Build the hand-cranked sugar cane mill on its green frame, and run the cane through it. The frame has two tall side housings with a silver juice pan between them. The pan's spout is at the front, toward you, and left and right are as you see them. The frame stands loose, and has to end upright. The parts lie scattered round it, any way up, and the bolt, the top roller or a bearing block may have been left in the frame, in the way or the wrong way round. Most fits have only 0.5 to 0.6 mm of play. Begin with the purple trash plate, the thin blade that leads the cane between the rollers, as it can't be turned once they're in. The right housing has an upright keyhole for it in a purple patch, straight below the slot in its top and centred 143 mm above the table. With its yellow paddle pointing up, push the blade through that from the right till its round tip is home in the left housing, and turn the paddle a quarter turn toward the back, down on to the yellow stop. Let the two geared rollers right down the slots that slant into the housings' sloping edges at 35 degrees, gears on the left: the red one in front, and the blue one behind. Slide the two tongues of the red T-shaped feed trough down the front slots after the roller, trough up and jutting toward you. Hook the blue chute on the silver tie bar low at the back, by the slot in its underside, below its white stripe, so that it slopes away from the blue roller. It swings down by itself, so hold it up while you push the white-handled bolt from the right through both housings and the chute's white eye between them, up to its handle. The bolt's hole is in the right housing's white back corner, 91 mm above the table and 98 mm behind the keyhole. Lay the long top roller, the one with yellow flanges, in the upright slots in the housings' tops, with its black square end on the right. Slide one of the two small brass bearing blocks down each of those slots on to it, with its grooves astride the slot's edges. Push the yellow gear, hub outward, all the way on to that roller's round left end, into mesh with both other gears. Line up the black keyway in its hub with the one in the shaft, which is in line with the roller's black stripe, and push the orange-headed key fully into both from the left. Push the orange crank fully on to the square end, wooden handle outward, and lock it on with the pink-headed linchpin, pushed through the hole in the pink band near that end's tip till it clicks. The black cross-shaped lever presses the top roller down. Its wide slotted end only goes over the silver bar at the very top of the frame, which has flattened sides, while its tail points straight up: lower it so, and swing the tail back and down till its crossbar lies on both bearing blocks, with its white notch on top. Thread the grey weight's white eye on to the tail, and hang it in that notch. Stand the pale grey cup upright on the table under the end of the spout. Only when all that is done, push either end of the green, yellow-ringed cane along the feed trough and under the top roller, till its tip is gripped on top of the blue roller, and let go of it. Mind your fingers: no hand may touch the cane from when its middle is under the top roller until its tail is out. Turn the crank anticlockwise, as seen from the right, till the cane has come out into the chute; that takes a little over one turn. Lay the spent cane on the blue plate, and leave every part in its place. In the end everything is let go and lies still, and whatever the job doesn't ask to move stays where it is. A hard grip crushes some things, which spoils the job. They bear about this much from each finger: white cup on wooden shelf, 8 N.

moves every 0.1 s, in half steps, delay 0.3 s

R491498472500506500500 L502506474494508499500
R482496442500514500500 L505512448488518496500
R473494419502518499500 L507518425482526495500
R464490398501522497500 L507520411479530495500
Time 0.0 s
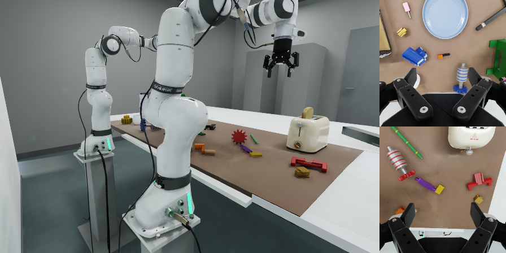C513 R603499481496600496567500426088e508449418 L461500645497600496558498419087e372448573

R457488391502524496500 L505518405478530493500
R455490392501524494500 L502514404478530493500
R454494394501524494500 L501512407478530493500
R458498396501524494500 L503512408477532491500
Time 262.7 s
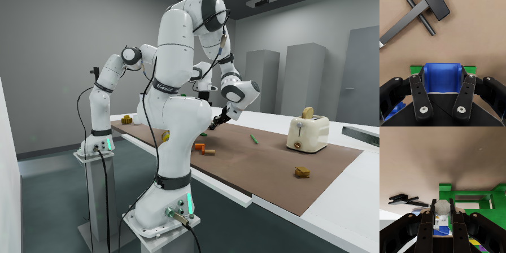C513 R539565535456568559420501440023e503450427 L522558579495600496562500422057e408466579

R470500530 L506500501
R472502529 L506500501
R470502530 L506500501
R469502533502498506490 L506500501
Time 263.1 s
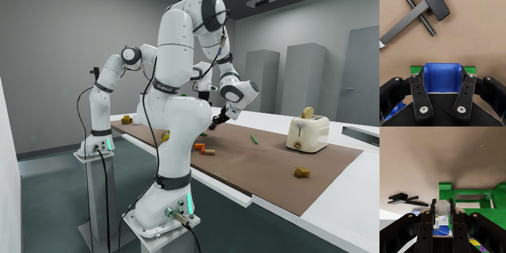C513 R538565536457568559420501440023e503450427 L522558579496600497562500422057e408466578

R469502533502498506490 L506500501
R468502534502498506490 L506500501
R467502537501496504490 L506500501
R466502538501496504490 L506500501
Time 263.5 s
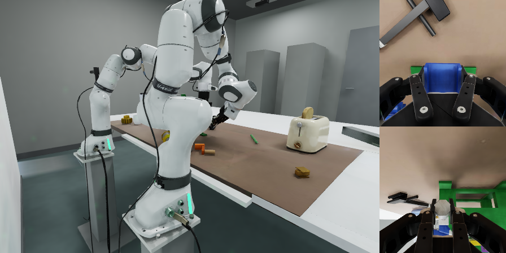C513 R536565538457568559420501441023e503450427 L522558579496600497562501422057e408466578

R463502542500496507490 L506500501
R462504543500496507490 L506500501
R462504543500496507490 L506500501
R458504546502496506490 L506500501
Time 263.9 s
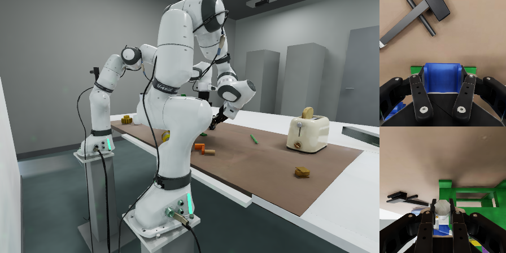C513 R535565539457568559420501441023e502450427 L522558579496600497562501422057e408466578

R456504549502496506490 L506500501
R456504549502496506490 L506500501
R500500500500500500490 L500500500
R500500500
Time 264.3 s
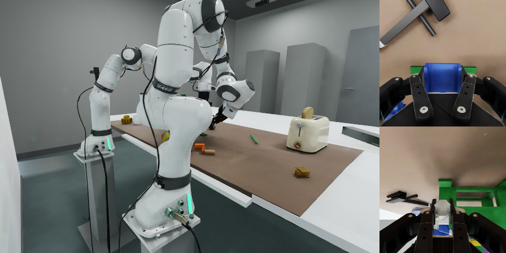C513 R535565540458568559419501441023e502450428 L522558579496600497562501422057e408466578

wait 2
L496498501501500502490
L490494500
L490494500499500503526
L490494500499500503526
L490494500499500503526
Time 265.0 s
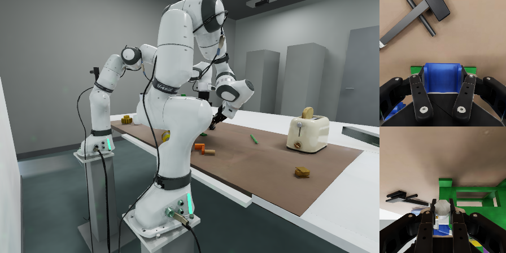C513 R534564540458569559419502441023e502450428 L522558579496600497562501422057e408466578

L490494500499500503519
L489494498499500503506
L489494498
L489494498
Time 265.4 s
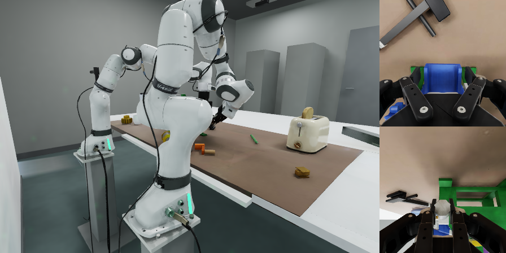C513 R534564540458569559419502441023e502450428 L522558580496600497562501422080e408466578

L489496498
L489496498
L492498498
L494498499
hold
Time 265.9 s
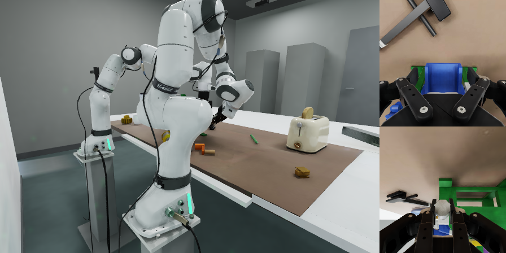C513 R534564540458569559419502441023e502450428 L522558580495600498562501422083e407466578

L499480498
L502462499
L501432504
L500408507
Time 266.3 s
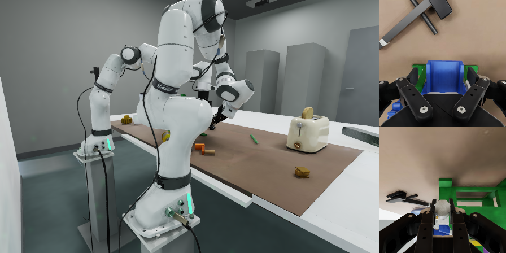C513 R534564540458569559419502441023e502450428 L521557580495600498562502422083e407465578

L482404527
L465412544
L447424561494502499500
L434432570494504499500
